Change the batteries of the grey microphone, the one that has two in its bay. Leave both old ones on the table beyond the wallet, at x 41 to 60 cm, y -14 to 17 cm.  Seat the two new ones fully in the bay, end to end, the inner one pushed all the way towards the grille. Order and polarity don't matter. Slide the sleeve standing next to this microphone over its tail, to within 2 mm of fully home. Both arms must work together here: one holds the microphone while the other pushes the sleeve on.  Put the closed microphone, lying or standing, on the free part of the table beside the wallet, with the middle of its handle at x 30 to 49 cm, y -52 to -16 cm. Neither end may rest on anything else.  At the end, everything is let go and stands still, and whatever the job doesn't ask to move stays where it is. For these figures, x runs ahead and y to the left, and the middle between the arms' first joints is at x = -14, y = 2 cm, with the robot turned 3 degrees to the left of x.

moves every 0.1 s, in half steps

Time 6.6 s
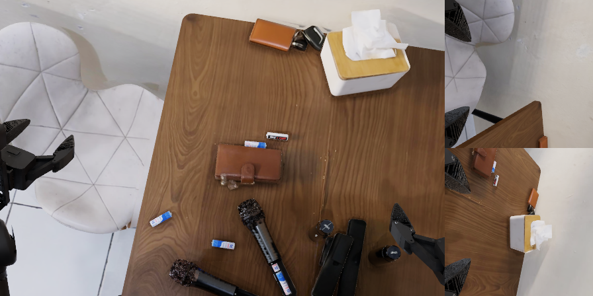C572 R589702291488560579599499516093e565691175 L420731334527557578594501466093e423695204

L509500496499506503491
L520502490497510503491
L543504478494524507484
L563504470492534512488e429480494
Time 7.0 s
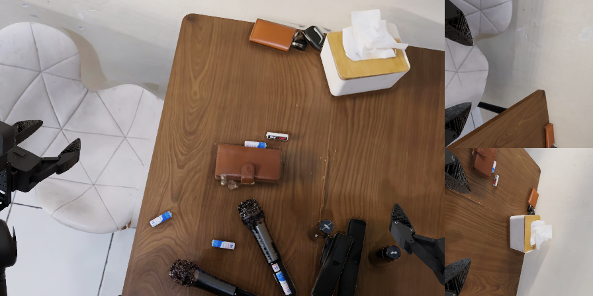C572 R589702291488560579599499516093e565691175 L426731331534560572589503455080e419694203

L582506463491544516484e414474500
L594508454490552519489
L603510450490556517484
L599508452491556516489
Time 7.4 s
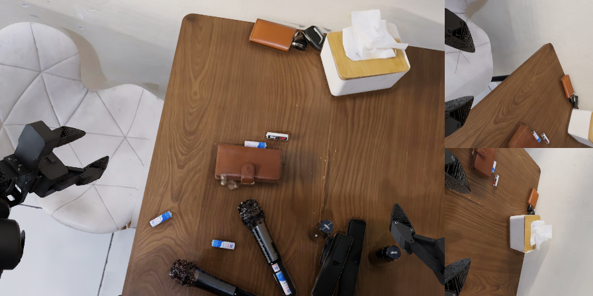C572 R589702291488560579599499516093e565691175 L445733322550569552567508426063e404689206

L600508453495556515493
L600508453497556514500
L597512452497558514500
L595512453499558513500
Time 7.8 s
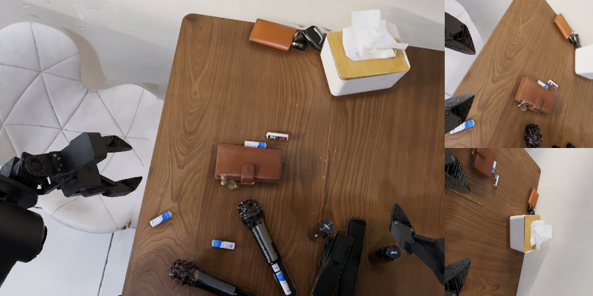C572 R589702291488560579599499516093e565691175 L465734313559575528530511405059e397684216

L594512454499556513500
L595512453498556512500
L594512454500558511500
L590512455500558511500
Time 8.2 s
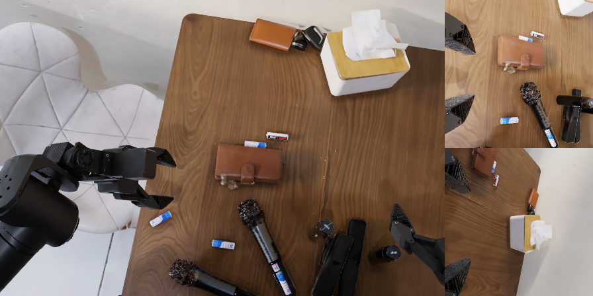C572 R589702291488560579599499516093e565691175 L484736303559580503489512401059e399682230

L590512455499556509500
L591512457499556507500
L586512457499556507500
L585512459499556507500
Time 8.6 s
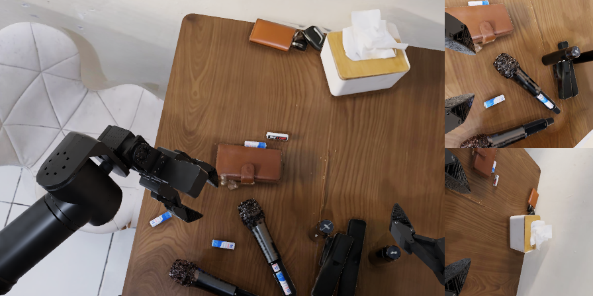C572 R589702291488560579599499516093e565691175 L502739293551583479450509414059e410681244

L583512460497556508500
L579512462497556508500
L569510468497550508500
L560510472497544508500
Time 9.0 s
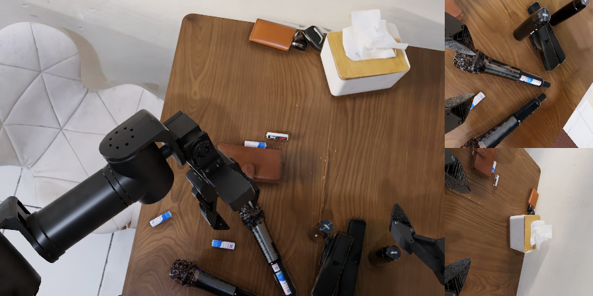C572 R589702291488560579599499516093e565691175 L517741286535584460421504439059e427678256

L545506478498534505500e564466547
L534504482497526503500e549464541
L517506493500518504500
L515506494500512504500
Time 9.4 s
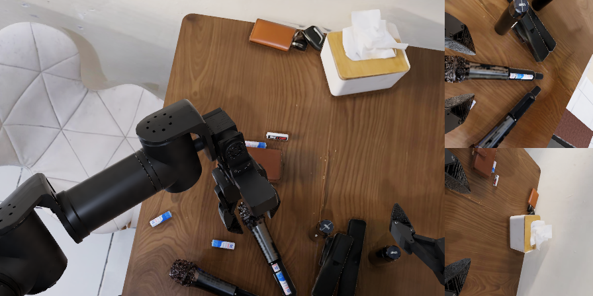C572 R589702291488560579599499516093e565691175 L523742282526585453412502453059e438672263

L510504494499508503500
L510502494499508503500e513478521
L505500496e505480517
L497502503
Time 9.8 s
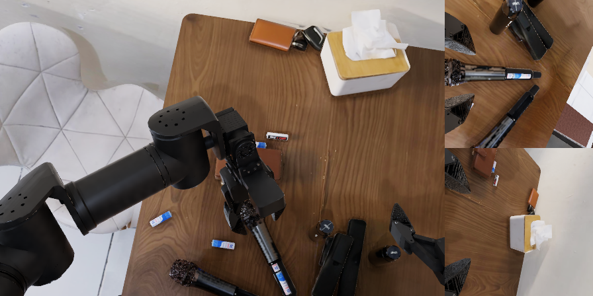C572 R589702291488560579599499516093e565691175 L525742282523585452410500457059e441669265

hold
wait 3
L502514495
L506528493
L506542489
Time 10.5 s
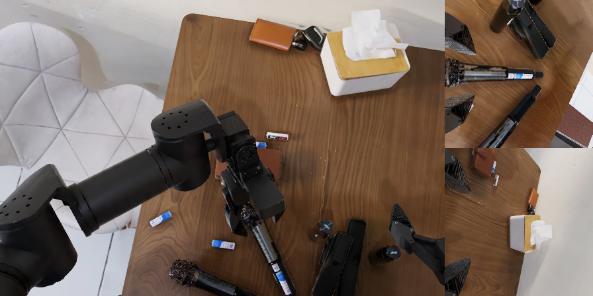C572 R589702291488560579599499516093e565691175 L526745281523585452410500457059e443670265

L507548486
L506546487e522498500
L506540487498502501500e520496501
L500534494
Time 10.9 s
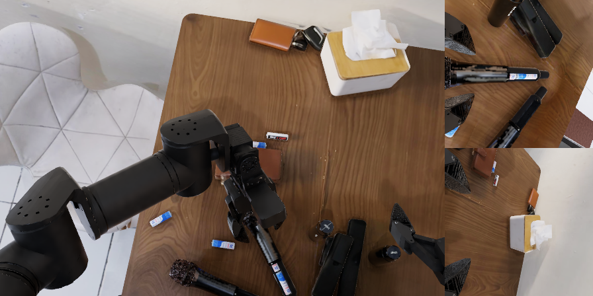C572 R589702291488560579599499516093e565691175 L527754279523584451409500458059e447670264

L503528492
L502520495
L501514493
L501506497
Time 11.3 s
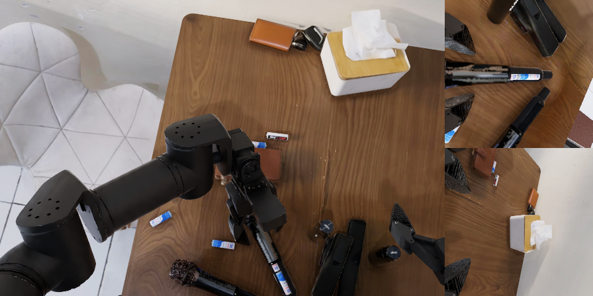C572 R589702291488560579599499516093e565691175 L527757278522584451409500458059e449670263

hold
L499502498500500500460
L499502498500500500460
L500502500500500500460
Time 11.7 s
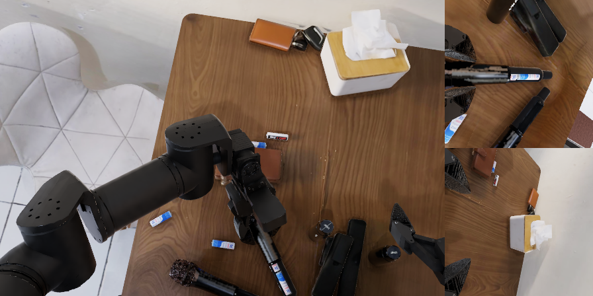C572 R589702291488560579599499516093e565691175 L528757278522584451409500458038e449670263

L500502500500500500463
L499502498500500500463
L499502498500500500463
L500486500497498499490
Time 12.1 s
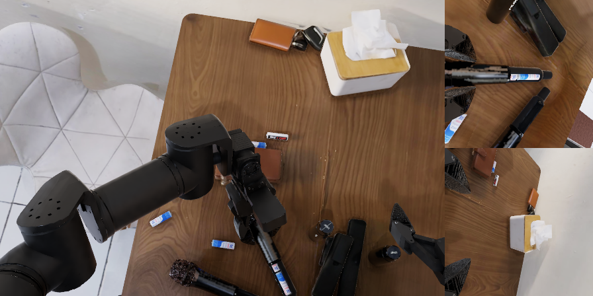C572 R589702291488560579599499516093e565691175 L527757278522584451409500458038e449670263

L498470501496498495490
L497436510488494487490
L493414520481488480490
L486412545479476470490
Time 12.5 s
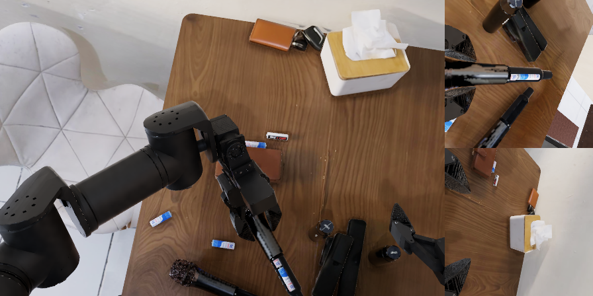C572 R589702291488560579599499516093e565691175 L527744280534576444412505452038e441670264

L477420561479468463490e426498504
L467440574482460462490e424504494
L462458582488454464490
L457474586491450467490
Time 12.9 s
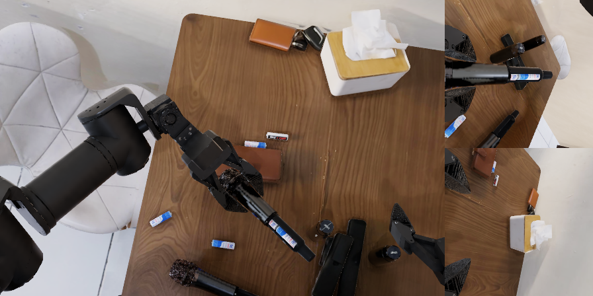C572 R589702291488560579599499516093e565691175 L521732295568556452433520428038e427671263

L455482591496448469490
L452492599502446473490
L449498603506444478490
L447506603512444487490
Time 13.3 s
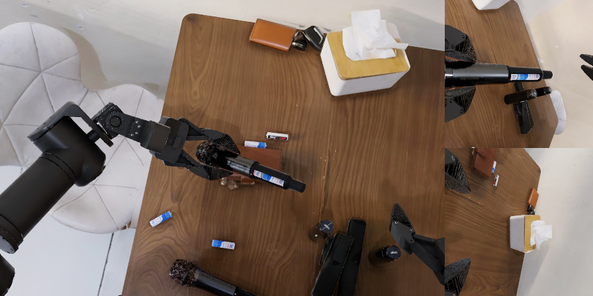C572 R589702291488560579599499516093e565691175 L512732316589543486471531410038e416675256

L447510603517444493490
L447516599522448502490
L449520592525450509490
L454518585526452516490e473516459
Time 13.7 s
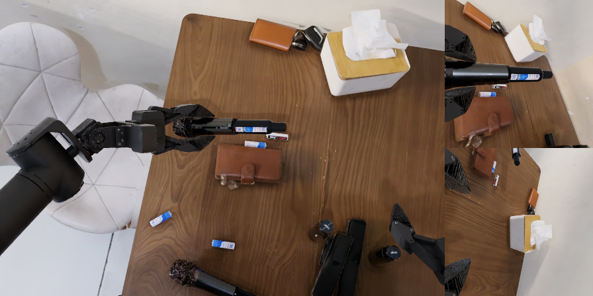C572 R589702291488560579599499516093e565691175 L500737337584546528504546412038e408677249

L459520579527454519490e487520462
L463518573528456521490
L464522566528460526490
L473522552526468528490
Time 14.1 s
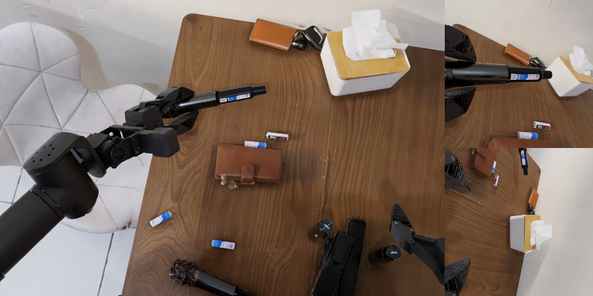C572 R589702291488560579599499516093e565691175 L490743353560551562520566428038e408680244

L483526539522472528490
L492522527518480523490
L496520517514486518490
L494516513510490513490
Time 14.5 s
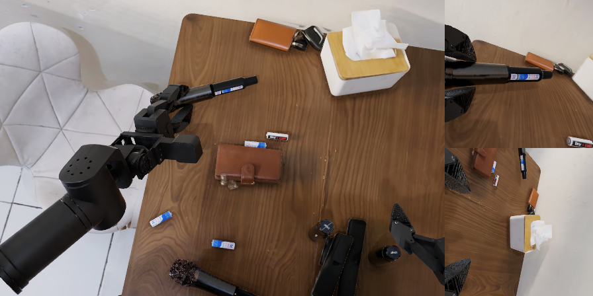C572 R589702291488560579599499516093e565691175 L487749358541551575517577439038e414683243

L497510510506494510490
L499502507506496509490
L499500507504496505490
L502498506
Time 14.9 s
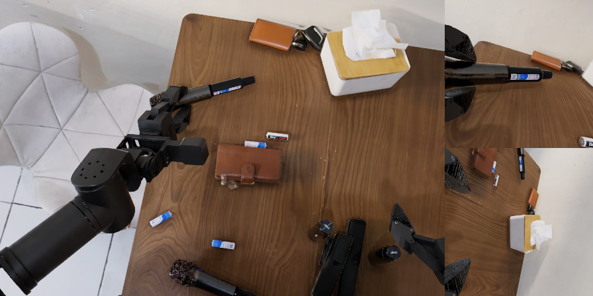C572 R589702291488560579599499516093e565691175 L486751359536551578515579441038e417684244

L501496504
L501494504
L500494504
L501494504
L501494504
L501492504
L501492504
L501492504
L501494504
L501494504
L501494504
L501494502
L501496502
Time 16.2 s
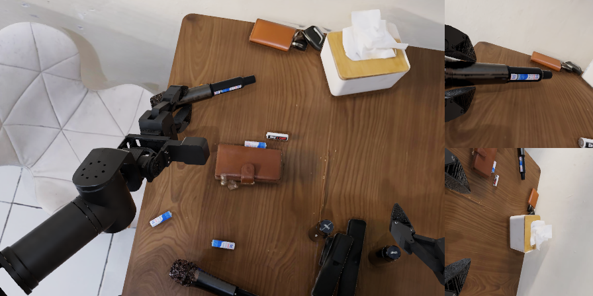C572 R589702291488560579599499516093e565691175 L486750359536551578515580441038e417684244

hold
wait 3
L499500503506502504490
L496500501514502507490
L497504499526502516490
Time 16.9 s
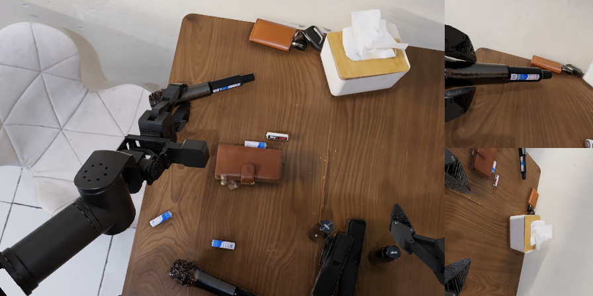C572 R589702291488560579599499516093e565691175 L485749361535545582511585449038e418684243

L500508496534502521490
L503514492532504520490
L501512493531504518490
L499506498526504516490
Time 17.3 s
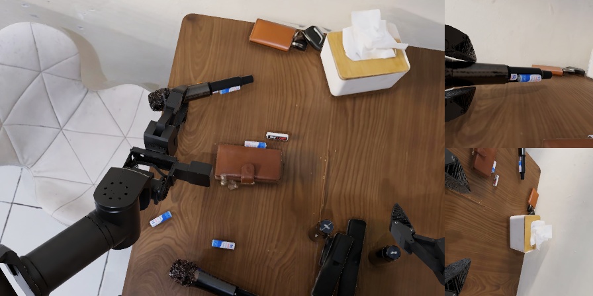C572 R589702291488560579599499516093e565691175 L485749361532528591498596472038e422686242

L501508497517502510490
L499502503512502508490
L500500504509502507490
L499496507507500506490
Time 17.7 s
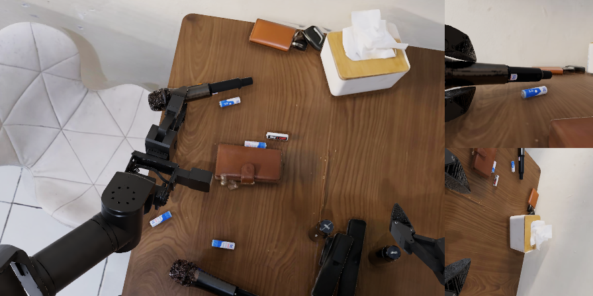C572 R589702291488560579599499516093e565691175 L485749361531521592492598480038e425686243

L501496508505500507490
L501486513500500515490
L500476517492500523490
L505462517490500523490
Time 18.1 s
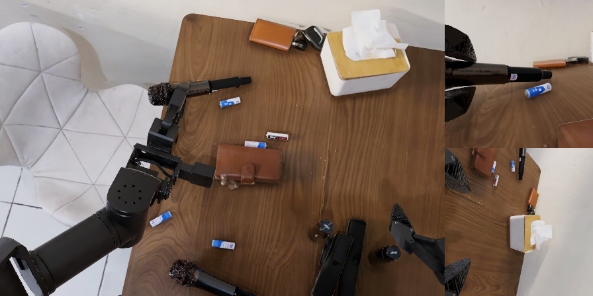C572 R589702291488560579599499516093e565691175 L485747363528529592479595477038e424685245

L505456517489500526490
L508460514488500524490
L509464511491498521490
L507472508495498515490
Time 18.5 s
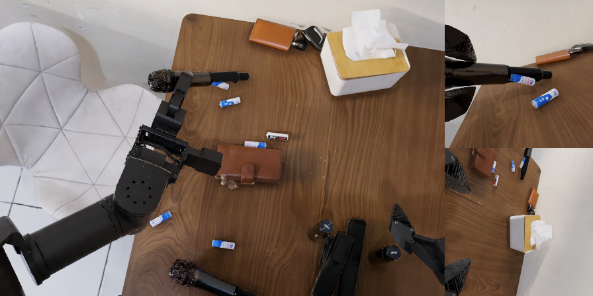C572 R589702291488560579599499516093e565691175 L486740366521540589464588469038e422681250

L506480504496500510490
L503488503496500506490
L499490503498500505490
L496496501
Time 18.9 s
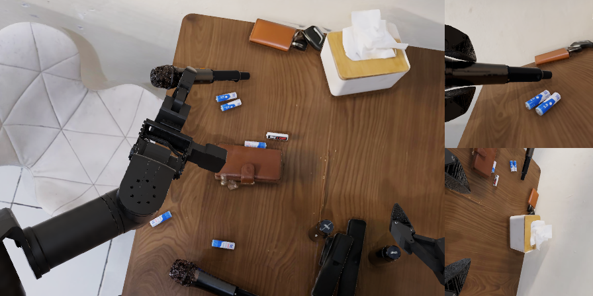C572 R589702291488560579599499516093e565691175 L487738366520543588460586467038e422680252

hold
hold
hold
hold
hold
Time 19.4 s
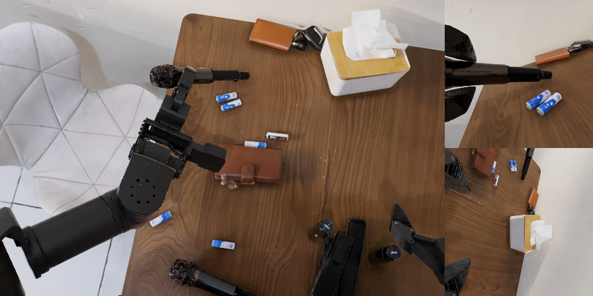C572 R589702291488560579599499516093e565691175 L487738367519543588460585467038e421680252

hold
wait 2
Re524490486
Re548478470
R505500496e557470464
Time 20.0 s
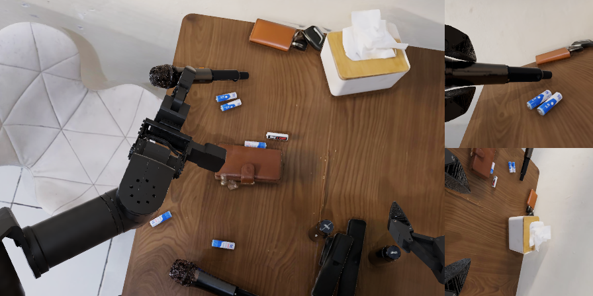C572 R588701292487559580599500516093e571688172 L486738367519543588460585467038e421680252

R507502495e556468467
R507502495e554464468
R507502495e555460469
R507502495e553458470
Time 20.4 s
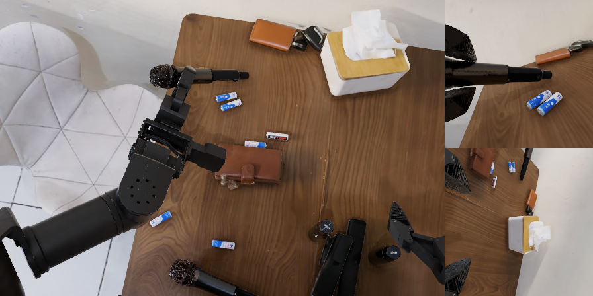C572 R588701291487559580599499516093e582681165 L486738367519543588460585467038e421680252

R507504495e551456471
R507506495e550452474
R505506496
R504506494
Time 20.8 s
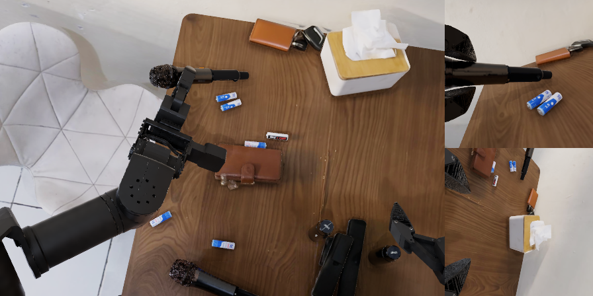C572 R589701291488560579599499516093e590674161 L486738367519543588460585467038e421680252

hold
hold
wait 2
L502488499495496498490
L501476497490494496490
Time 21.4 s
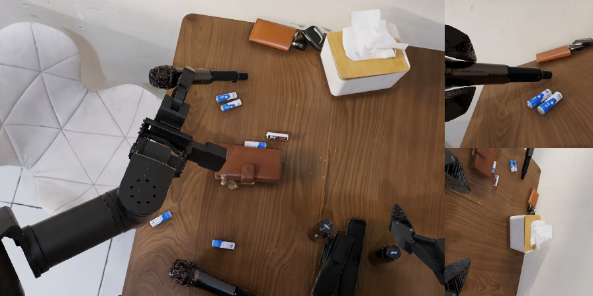C572 R589702291488560579599499516093e590674161 L486737366518546587461584463038e421679253

L509452494478492487490
L507436491465486482490
R488506498499496498485 L516430487461488473490
R479512496497490497485 L524442480459490467490
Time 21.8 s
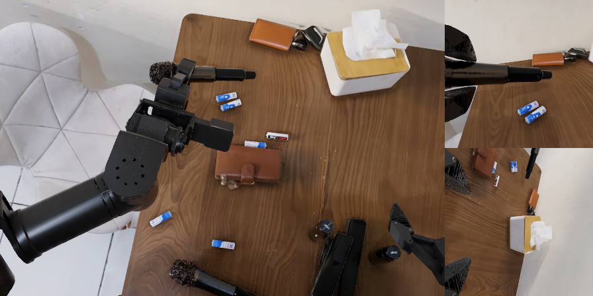C572 R588702291487560579598498518087e591673161 L489728362519566573477575438038e418675256

R451530490493478494473 L522462470455492464490
R429544485490468491480 L526470468455494462490
R402564475485456489473 L525482466456494461490
R388570474483450485481 L525488466459494463490
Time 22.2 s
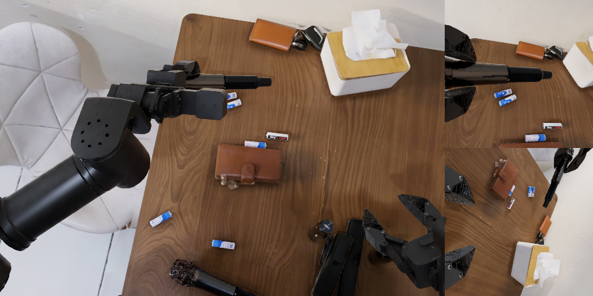C572 R572711288473567569590493542057e600666163 L494724353536579549497553415038e417673258

R382576470481448486473 L529500458456496461490
R381572472481448486481 L529506458456498460490
R388568474483450485488 L527510459456496460490
R394562478488452486500 L528512456456496460490
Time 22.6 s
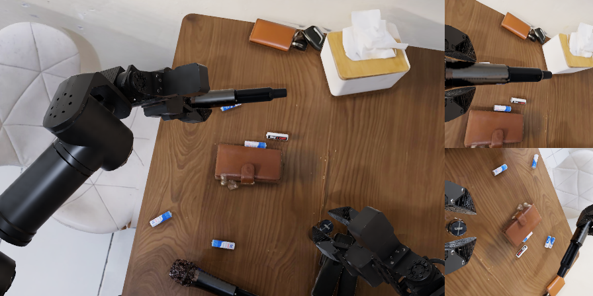C572 R549725282459578548568492573035e612661180 L500726344559578523509522403038e418675257

R404556480488456487500 L531514453456496460490
R409552483487460488500 L529518454456496460490
R410550486488460487500 L529518454455496458490
R404548487489458489500 L529520454453496458490
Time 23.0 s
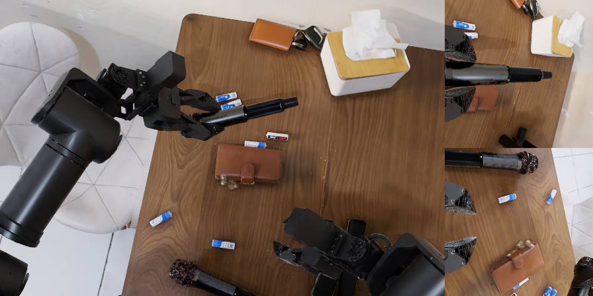C572 R530737278456586527543494590035e611665201 L507729333579561501512486402038e422677255

R412546486490460491500 L528520456456496461490
R420542489492464490500 L529518458460498464490
R441534492492472490500 L523514465467498470490
R451526492495478493500 L517510474473498476490
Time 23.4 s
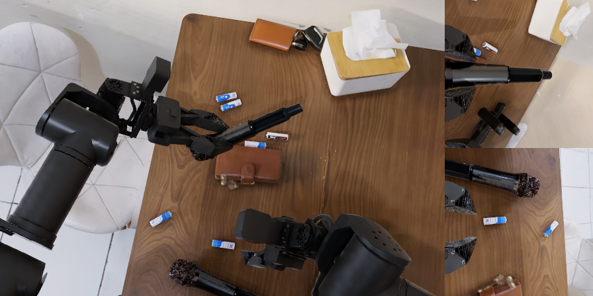C572 R516745275457589511521499598035e604671217 L511733325591540489507458409038e428679255

R469518497498486494500 L515502483483498483490
R477514496497490497500 L513502488487498488490
R486508502499492498500 L510498492492500490490
R489508500 L509498494494500491490
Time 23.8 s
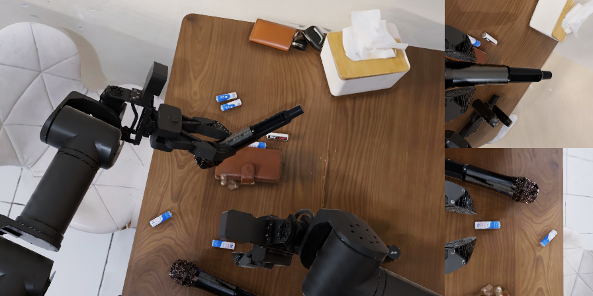C572 R512748274458590506515500599035e600672222 L513734323593533486505451413038e431678256

R494504500 L506494498495500493490e496494506
L504494499e491496504
hold
hold
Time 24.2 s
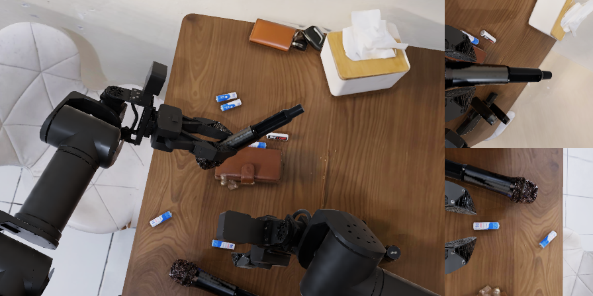C572 R511748274458590506514500599035e600672223 L513733323594531485504449414038e431677257

hold
hold
hold
hold
R496514500
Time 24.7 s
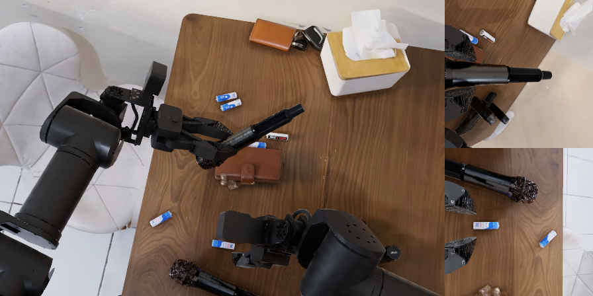C572 R511748274458590507514499599035e600672223 L513733323594531486503449414038e431677257

R492530501497498499500
R490542497
R489542500
R488538498
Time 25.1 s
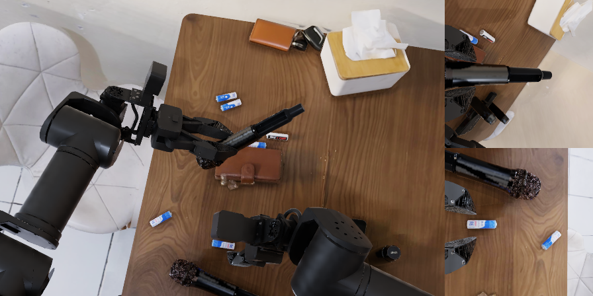C572 R509756275458591505513500599035e597674223 L513733323594531486503449414038e431677257

R490532496
R492522497
R495516498
R497508499
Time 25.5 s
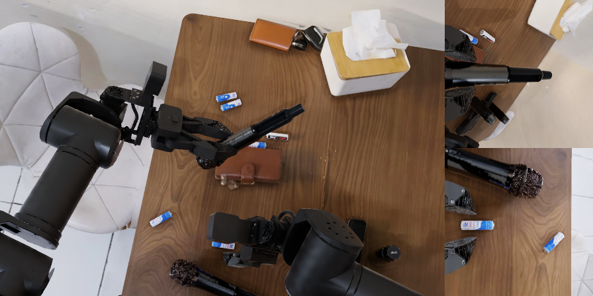C572 R507760275458591505513500599035e595676223 L513733323594531486503449414038e431677257

R499504498
R501500497500500500465
R501500497500500500465
R501500497500500500475
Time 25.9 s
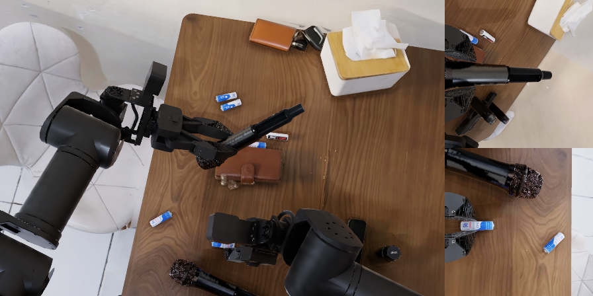C572 R507760275458591505513500599014e595676223 L513733323594531486503449414038e431677257

R501502497500500500487
R501502497500500500487
R501500497500500500487
R504484499
R504470500
R508432514501496497490
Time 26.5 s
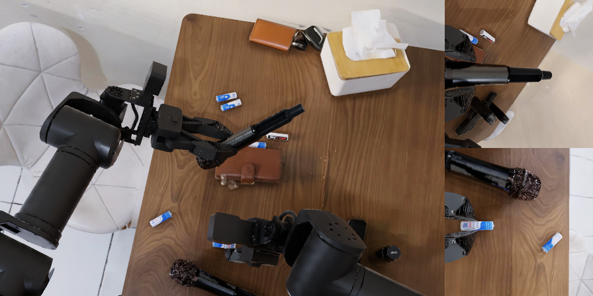C572 R508755274459591505513501599014e596674225 L513733323594531486503449414038e431677257

R514404524501494493490
R517386553504486488490
R521386567503480481490
R527392593507478475490
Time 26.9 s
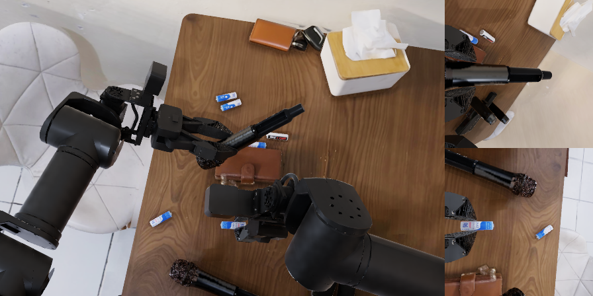C572 R512734284469595500502500600014e595663240 L513733323594531486503449414038e431677257

R525400600508474471490
R534412611509474464490
R538418616508474462490
R541430617508476462490
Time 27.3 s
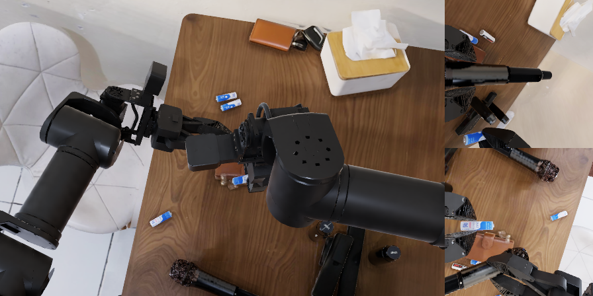C572 R519718304493600500482498598014e588642260 L513733323594531486503449414038e431677257

R543438618510478461490
R540458600507482465490
R539470586507486469490
R534490564504490477490
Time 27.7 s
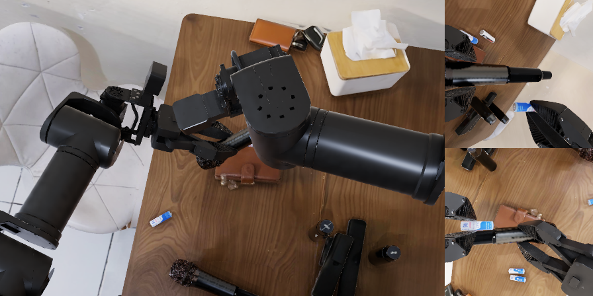C572 R526710323515599506468499595014e577629268 L513733323594531486503449414038e431677257

R529500551503492481490
R523510532502496488490
R516514519501498493490
R513514510
